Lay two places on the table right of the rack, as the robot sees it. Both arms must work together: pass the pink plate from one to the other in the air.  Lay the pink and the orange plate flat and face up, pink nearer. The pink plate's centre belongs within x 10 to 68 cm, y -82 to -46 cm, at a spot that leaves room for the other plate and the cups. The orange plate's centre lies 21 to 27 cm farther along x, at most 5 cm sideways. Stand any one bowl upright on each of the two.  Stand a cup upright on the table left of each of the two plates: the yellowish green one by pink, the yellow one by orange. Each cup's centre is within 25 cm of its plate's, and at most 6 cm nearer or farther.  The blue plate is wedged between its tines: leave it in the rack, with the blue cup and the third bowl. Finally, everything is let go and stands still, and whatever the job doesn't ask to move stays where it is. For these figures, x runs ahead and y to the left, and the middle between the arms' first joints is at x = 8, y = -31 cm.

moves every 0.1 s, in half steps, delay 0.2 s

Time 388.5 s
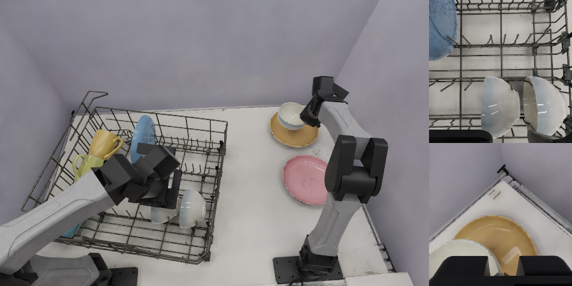C554 R588686406529577557576518438005 L460668321507590542599500485075

R538494504509512490496
R530492504509510490496
R526492503509508490496
R522492503508506492496
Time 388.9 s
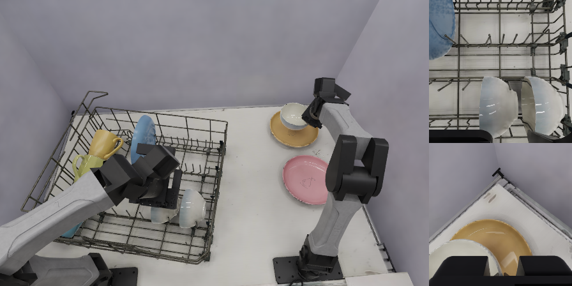C554 R591687406532576557574517435005 L461668321508591542599498485075

R520492503508506492496
R520494501506506492496
R520492501506506492496
R518490501506504494496
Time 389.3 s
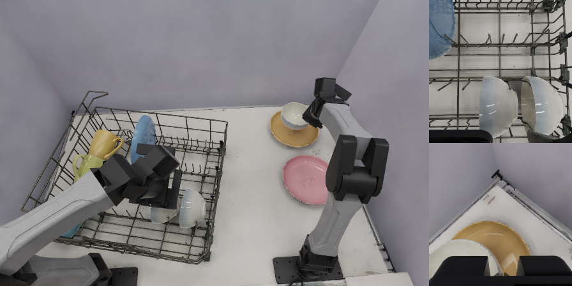C554 R592687406533575557574517435005 L461668321508591542599498485075

R514486503506504494496
R508484504506502496496
R502482504
R498484502
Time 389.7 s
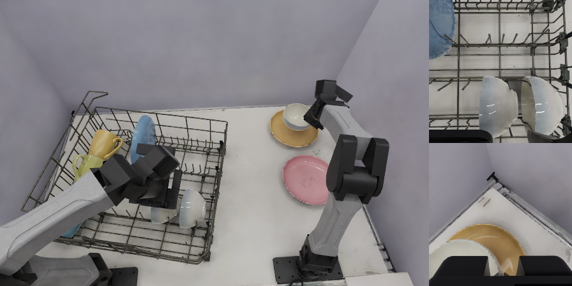C554 R594688406536574557573516433005 L461668321508591542599498485075

R496488500
R496494498
hold
R496506498
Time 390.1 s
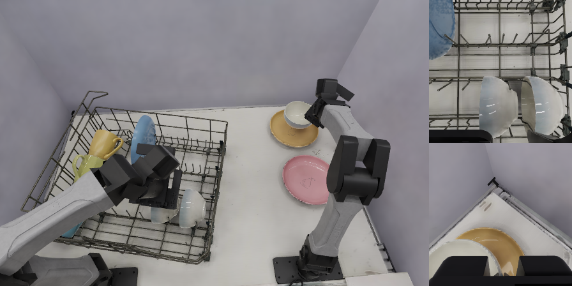C554 R594685407537572559573517434005 L461668321508591542599498485075

R496506498
R498504500
R498504498
R498504498
R498504498
R498504498
R500504498
R500504498
R498516498 L499518510
R498528500 L497536520500500502500
R498544500 L499546526
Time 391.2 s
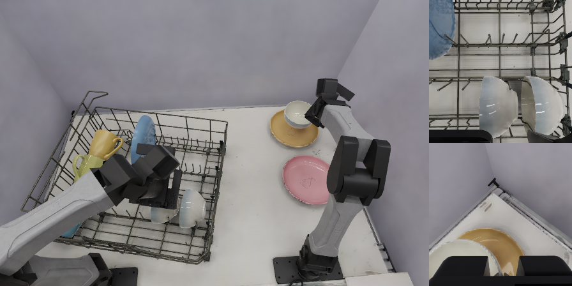C554 R594686407537572559573517434005 L461669321508591542599498485075

R498550504 L507542524
R500542508 L515528521
R501536512 L519526519
R503532516 L517526519
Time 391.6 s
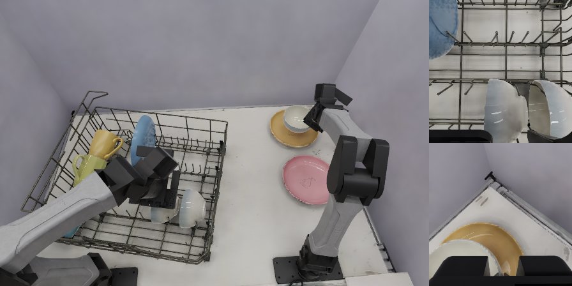C554 R594691404536573557573516433005 L459675324506591542599500487075

R501528516 L513524515
R501536512 L511524511
R502542508 L511522511
R502542506 L512520509
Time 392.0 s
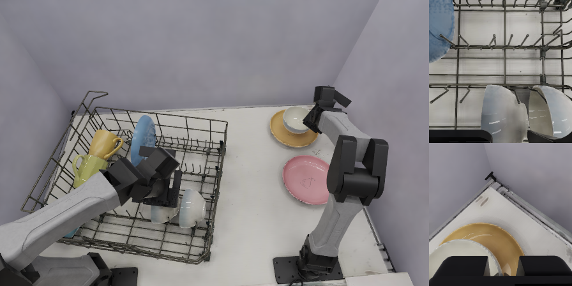C554 R594692406537572559573518434005 L460677326506590543599499487075

R500538506 L510522509
R502532506 L508520508
R502526508 L506522508
R502526506 L502524508
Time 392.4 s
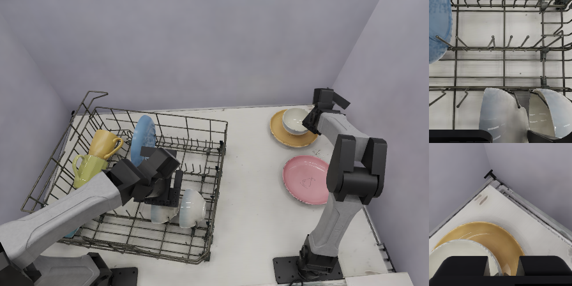C554 R594694406537572559573518434005 L460679327507590543599499486075

R500526506 L502524506
R500524504 L500522504
R500516500 L498522504496502506500
R500506500 L496520502496500506500
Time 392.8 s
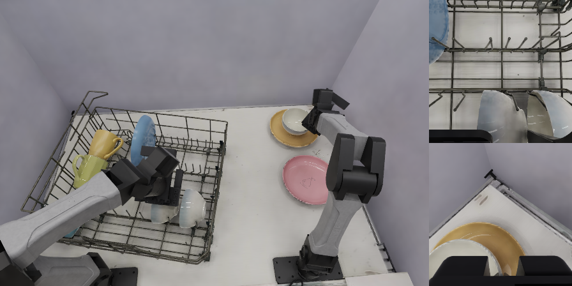C554 R594696406537572559573517434005 L461679328510590543599496486075

L496516502496500506500
R500496504 L496514500498500506500
R500496502 L496512500498502506500
L496508500
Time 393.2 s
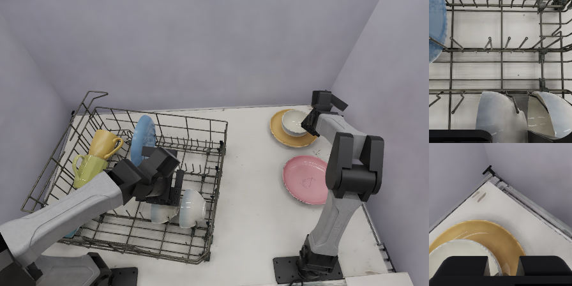C554 R594698406536572558573517434005 L461681328509590542599497486075

L496504500
hold
hold
hold
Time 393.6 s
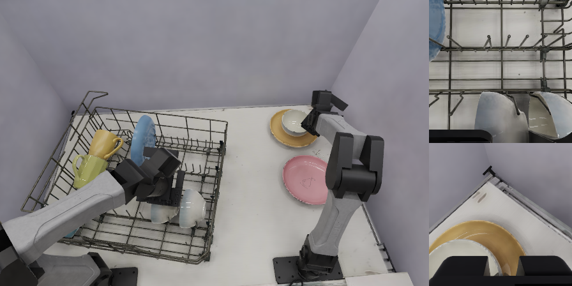C554 R594698406536572559573517434005 L461682328508591542599498485075

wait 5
R500498500500500500532 L502500498500500502460
R500498500500500500532 L508500498500500502460
R500498500500500500527 L500500498500496506460
R500500498498500500505 L502500498498496504460
L498500500498496504460
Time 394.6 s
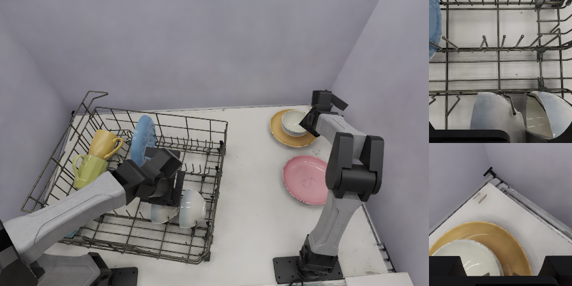C554 R594697407537572559573517434039 L462682328509590542599498484062

L498500500500496502460
R500502496
R500504494
R500504494
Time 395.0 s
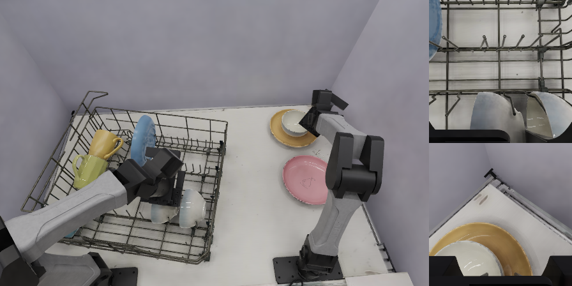C554 R594697407537572560573518434035 L462682328508591542599498484062

R498504494
R498504494
R500504496
hold
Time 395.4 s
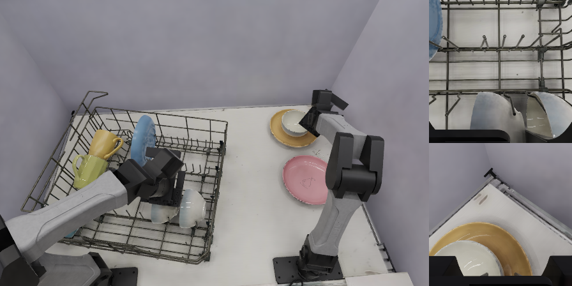C554 R594697407537572559573517434035 L462682328508591542599498485062

hold
hold
hold
R498494498 L502496500498498494490
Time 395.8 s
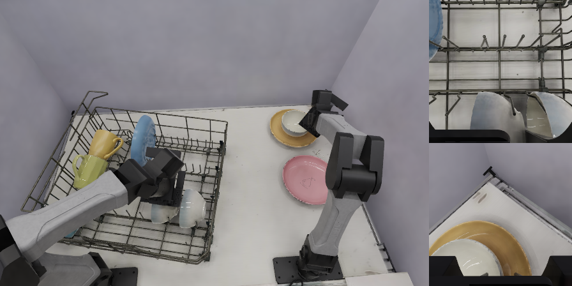C554 R594697406536572558573517434035 L462682328508591542599499485062

R498486496 L506492500497498486490
R494476492 L506486498495500478490
R495464490 L506482498496500470490
R493452488 L506478498496502462490
R491444487 L504476498496504458490
R491438489506500498500 L504476498499506454490
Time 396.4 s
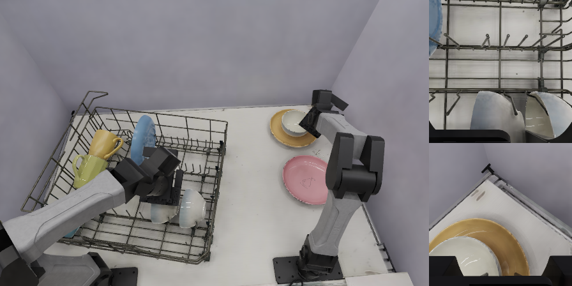C554 R594696405536574557573516433035 L462682328513591539599491488062

R490442491 L506474498499510452490
R490442491 L504476500501512450490
R493440490 L504476500501514448490
R497438490 L504476500505514448490
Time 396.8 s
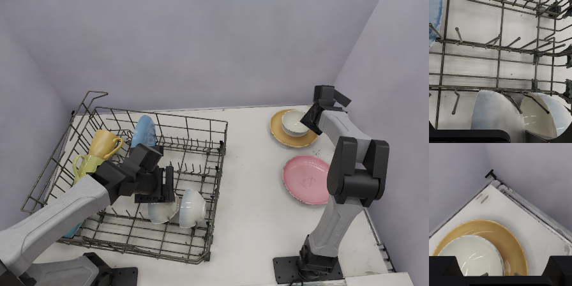C554 R593689404536573558573517434035 L460681328529589536596471494061

R498440492 L504478500506516454490
R498446492 L504478502508516460490
R498462492 L508478502510516470490
R499470490 L506478502512516473490
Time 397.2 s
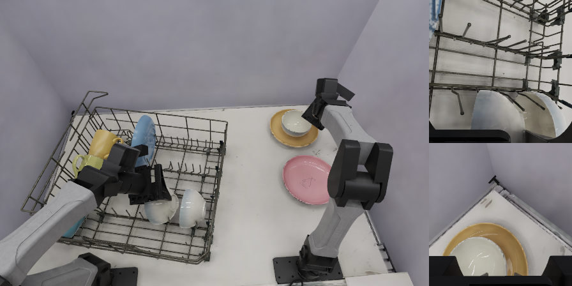C554 R592681404536572559574517434035 L458681328546582533588452497061

R499472490 L506478504513514475490
R498468492 L504476504516514473490
R498464494 L504476504515512475490
R498462496 L504476504515512475490
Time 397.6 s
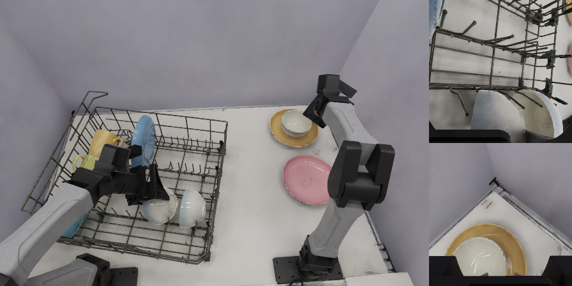C554 R592679403536573558574516434035 L457681328554578532583444498061

R498464496 L504476504515512477490
R498468496 L506476504515512481490
R498474496 L506476504517512485490
R498480494 L508476504517512487490
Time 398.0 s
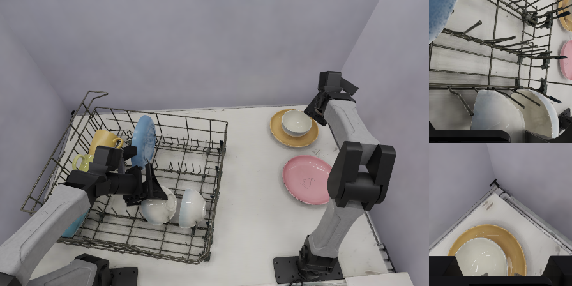C554 R592677404536573558573516434035 L457681328559574531579438499061

R498480496 L506478506519510489490
R498480498 L508478506519510489490
R498482498 L508478506519510491490
R500488500 L508480506517510491490
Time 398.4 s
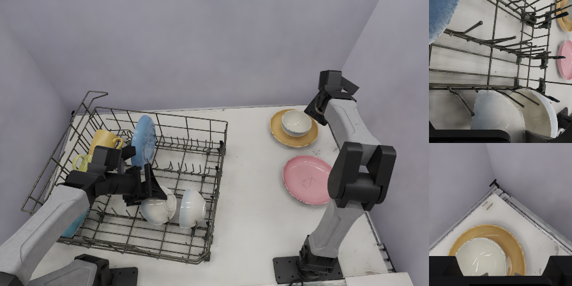C554 R592676403536573558573516434035 L456681328560573531578437498061

L508480506512508493490
L510482507508506492490
R500504500 L512484507508504492490
R500504500 L510484509506502492490
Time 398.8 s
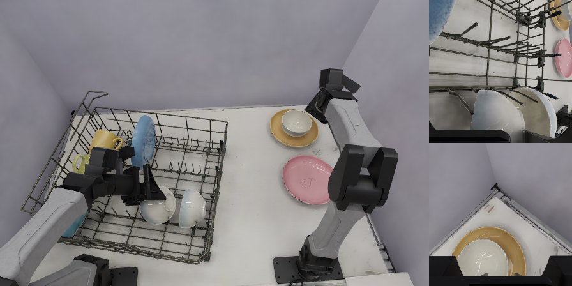C554 R592673403537572559573517434035 L456680327562572532577437493061

R500504500 L510486507504502494490
R500504500 L508492502
R500504500 L504496502
R500504500 L504496502
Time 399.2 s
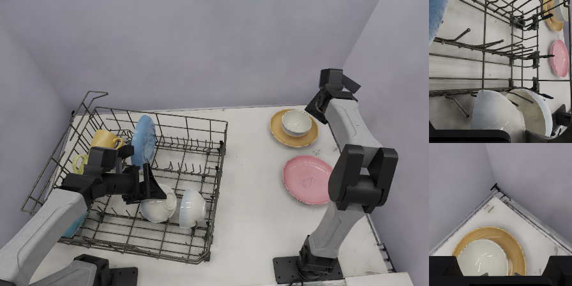C554 R592673403537572559573517434035 L457679328564569534576435490061

R500504500 L504496502
R500504500 L502498500
R500504500 L502498502
R500504500
R500504500
R500504500
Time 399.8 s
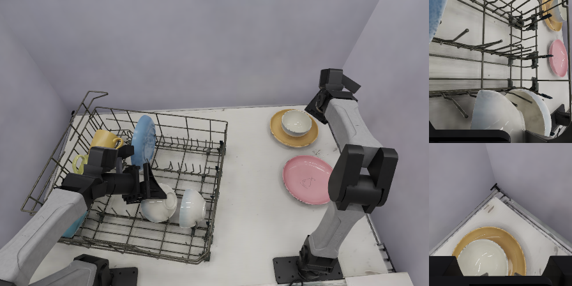C554 R592673403537572559573517434035 L457678328564569533575435490061

hold
R500504500
hold
hold
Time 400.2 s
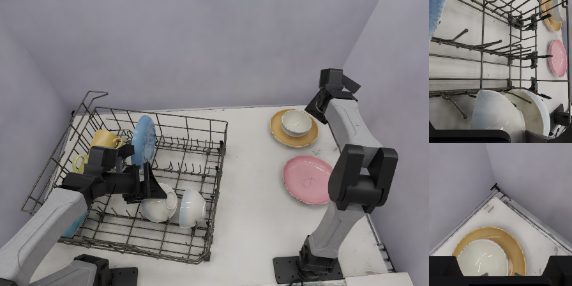C554 R592673403537572559573517434035 L457678328564569533575435490061

R486502501498496502513 L494498502500498492490
R472502500498492504513 L486494503499498484490
R450500501496484508507 L486488501499500484490
R434498502495480512500 L488486497499502488490
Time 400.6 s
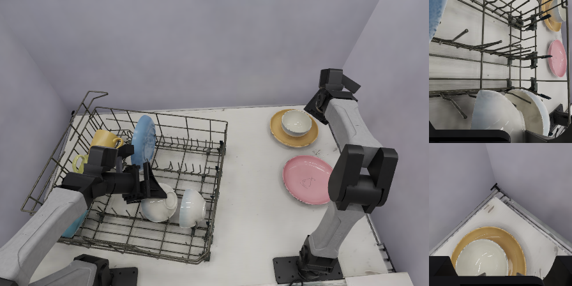C554 R591674403536572559573517434050 L457677329566567534573432492061

R424494500495476514500 L494482494500506494490
R422492500495476516500 L494476496
R422492496493476516500 L496466496502504500490
R422490494493476516500 L496462494502502504490
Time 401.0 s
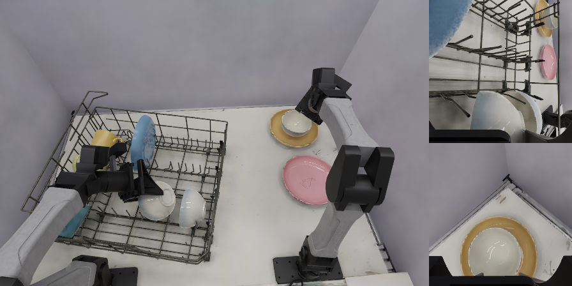C554 R581673403527575561579519441048 L456674329569564533569428493061

R422492492493476516500 L498456494502502508490
R423494488493476516500 L500450492501502512490
R423496484491476516500 L500440492505504522490
R423494482491476516500 L498434492506506528490
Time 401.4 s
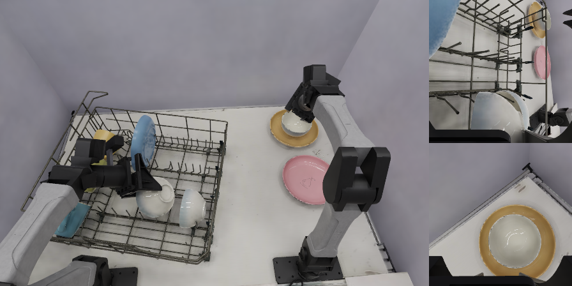C554 R570672403516577561583523450048 L456665330570563534570429491061

R423490482491476516500 L493454482506512536490
R423488480491476514500 L485478475508518542490
R423490478491474514500 L478504471507522548490
R425492474491474516500 L473516473509524551490
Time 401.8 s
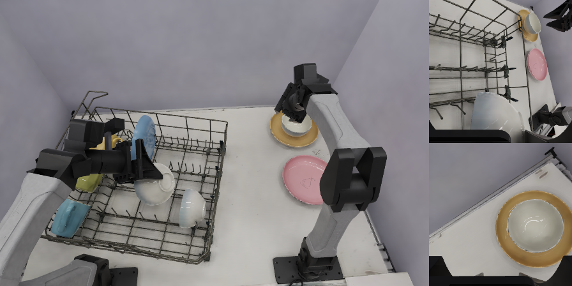C554 R559670400504580560587527459048 L459651332565566538576439477061

R427494472489476515500 L471520480513526551490
R430490470489476515500 L471520486517528551490
R428486470491476514500 L472522494519530551490
R428486468491476514500 L472524500521530549490
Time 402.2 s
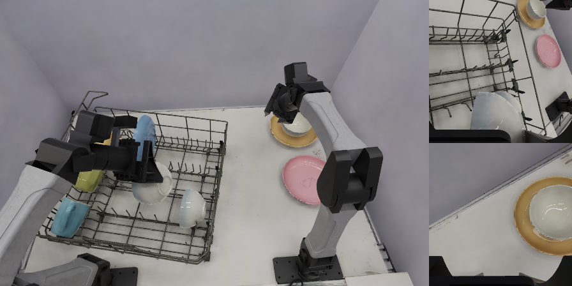C554 R548669397492582557589531467048 L458649330556575536582457462061

R428490462489476513500 L474528507521530549490
R430486462489476515500 L473528511521530549490
R432484460489476515500 L477528515523532549490
R434482460489476515500 L479526519523532549490
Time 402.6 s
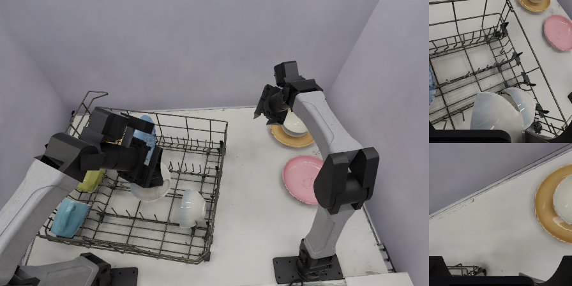C554 R537667392481583552590535476048 L458651331547581536580479444061

R434482456489476513500 L481526521525532549490
R434482454489474513500 L483524525527534550490
R434484452487474513500 L487524525527534548490
R436482452487476513500 L490520532529534548490
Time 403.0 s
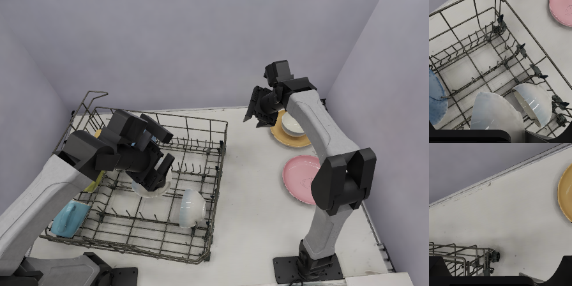C554 R527664387471584546590540484048 L460654333537585538571500430061

R441482451487476513500 L494520536532534546490
R441484449487476513500 L496518536532534546490
R443486447485476513500 L498518536532532546490
R445484445485476513500 L498520534531532548490
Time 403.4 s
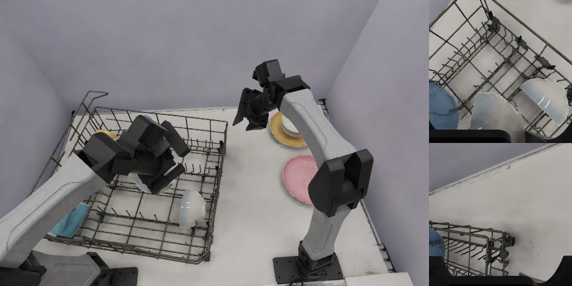C554 R518661380461584539589545492048 L462656336530586542555521419061

R445480445487476513500 L500520532531532550490
R447482445487476513500 L498520530533532552490
R449482443485476513500 L501516526533532552490
R449478441485476513500 L501512526533532552490
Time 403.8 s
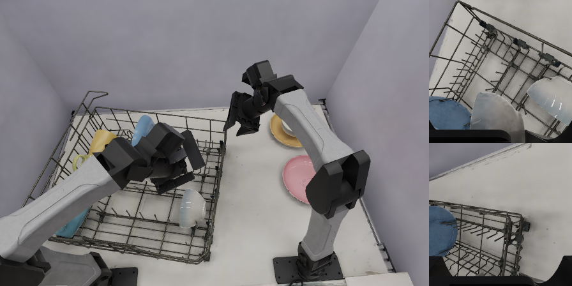C554 R510658372453583529587550499048 L467657339524584549535540415061

R451476441485476513500 L503504524535530552490
R453478439485474513500 L503498524535530552490
R457482440485476513500 L501492520535528550490
R463484446485478511500 L499490518533524548490
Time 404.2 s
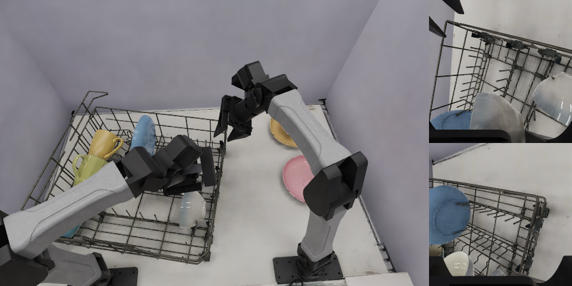C554 R503654364445581520583555505048 L472658341519580557512556418061

R470486454487482509500 L493490516530518544490
R476486463490484507500 L491490514526514539490
R480490469492486508500 L487490511524512535490
R483492473492488506500 L485490509522510531490
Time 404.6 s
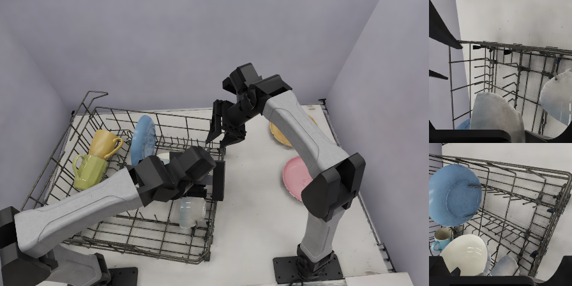C554 R498652357440580511580559509048 L476656342517575564494565425061

R485494477494490506500 L485490509520508529490
R487494481494490506500 L484494507517506527490
R487494483496490506500 L484494505517504527490
R487492481496490506500 L486494505517504527490
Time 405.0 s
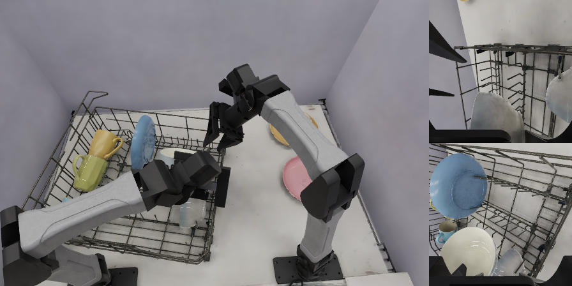C554 R496650354439579507579561510048 L478654342516572568486569429061

R485492483496490506500 L486494505517504527490
R489494485496492504500 L484496507513502525490
R490496491498494504500 L480496507511500521490
R494500496498494502500 L480498507511498519490
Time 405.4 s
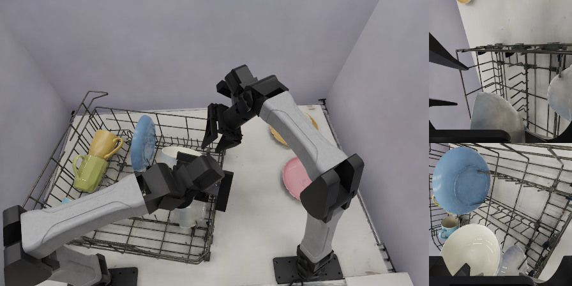C554 R495649352437578504578562511048 L479653342515571569480571432061

R494500496 L480496507511498517490
R494500496 L480496507511498517490
R494500498 L482498505509498515490
R496502498 L484502503505498512490
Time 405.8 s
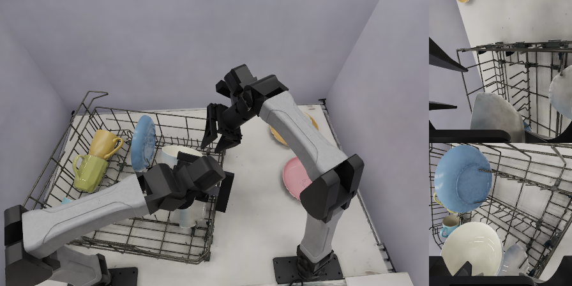C554 R495649351437578504578562511048 L478652342513569571478572434061

L488504501502500508490
L492504500
L494504498
hold
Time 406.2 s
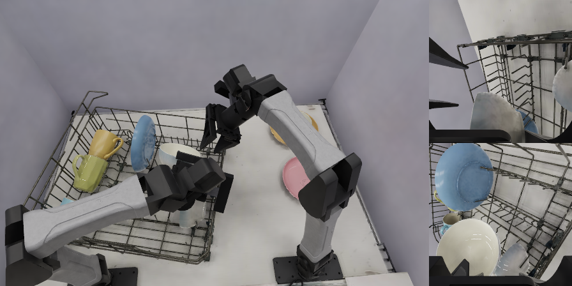C554 R494649351437578502577563512048 L476652343510568573475572436061

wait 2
R488510501
R478518503502502498500
R466532504
R462544508
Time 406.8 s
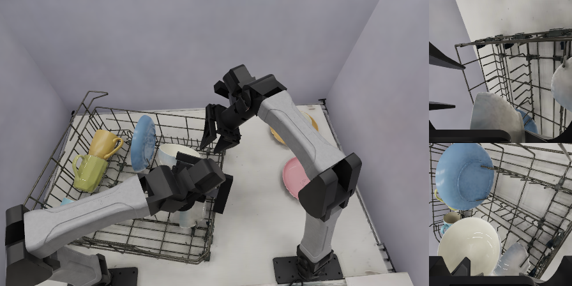C554 R493649350437577501577563514048 L476653343509568572474572435061

R471544512502506496500
R477544519502508496500
R481538521504510496500
R481536519504508498500
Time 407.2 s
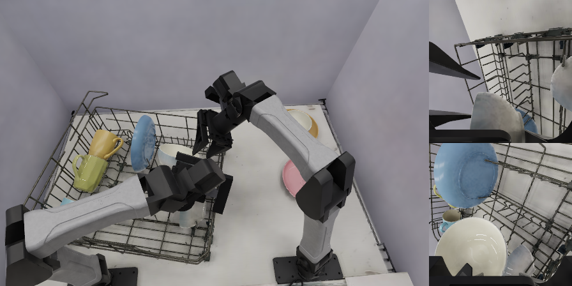C554 R488654349436577500576563515048 L476653343509568572474572435061

R487530515502508496500
R489528515502508498500
R489528515502508496500
R489530513500508496500
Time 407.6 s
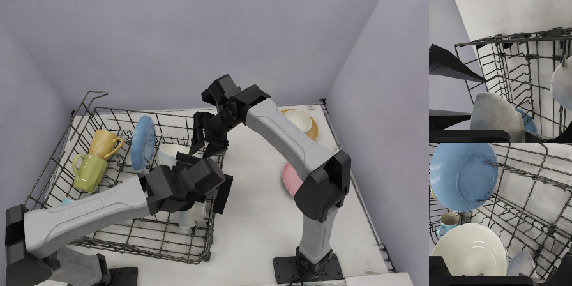C554 R486656350436577501576563515048 L476653343509568572474572435061

R487530511500506496500
R487532511500506496500
R493530510500506496500
R497526510500506496500
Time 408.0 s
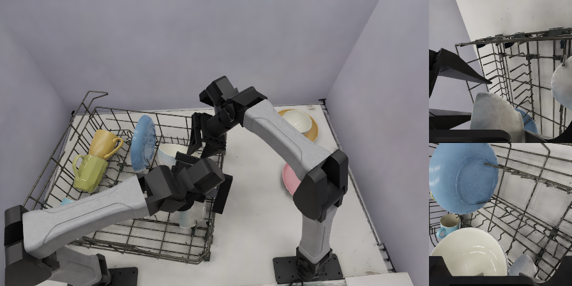C554 R484658350436577501576563515048 L476653343509568572474572436061

R499522510500508496500
R499518510500508496500
R501520510500506496500
R502518508500506496500
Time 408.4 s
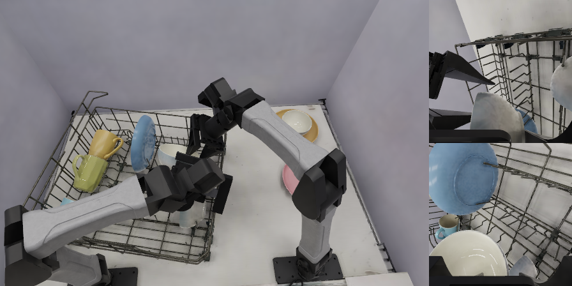C554 R483659351436577501576563515048 L476653343510568572474572435061

R502516506500506496500
R502510506
R500502504
hold
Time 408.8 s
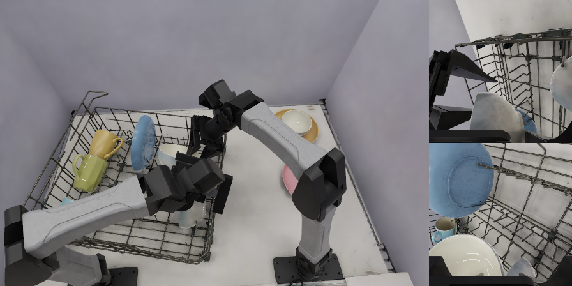C554 R483661351438578503578561513048 L476653342510569572475572435061

hold
hold
hold
hold
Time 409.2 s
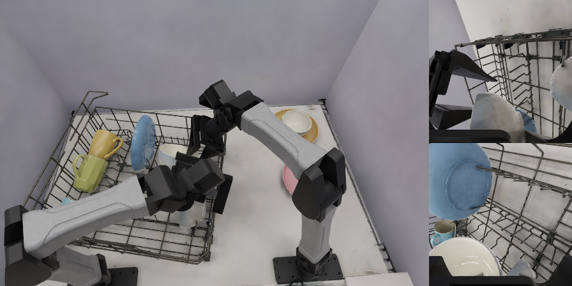C554 R483661352438578504578561513048 L476653342510569572475572435061

R500498498500498502460
R500498498500498502460
R500498498500498502466
R500498498500498502488
R500498498500498500495
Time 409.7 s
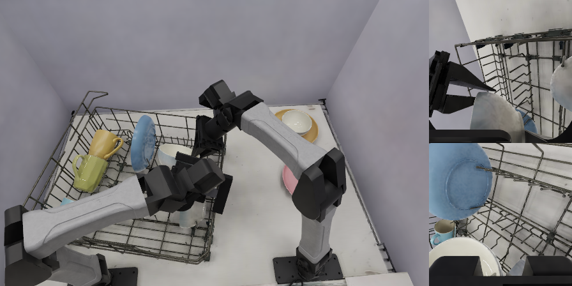C554 R483661352438578504578561512006 L476653342510569572474572435061

R500498498500498500495
R500498498500498502495
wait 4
L500500502502500500514
L500500502502498500514
L500498502502500500514
